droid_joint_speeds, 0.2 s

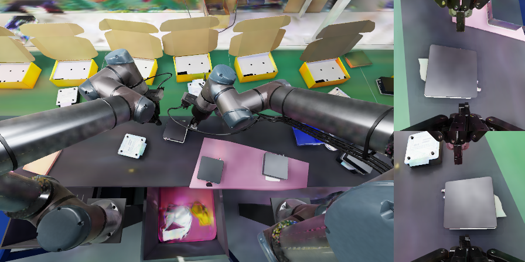R joints 113 -75 116 -130 -67 131, 370 33 81, -17 36 -92, 93 -24 -26, 0. L joints 58 -80 118 -120 -112 -108, 395 181 81, -31 -24 -92, -94 24 26, 0. Camera 72 5 750, 39 0 -92, 0 -100 0

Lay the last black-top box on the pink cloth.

[0.00, 0.01, 0.01, -0.02, 0.00, 0.00, 1.00, 0.00, 0.01, 0.02, -0.03, 0.00, -0.01, 1.00]
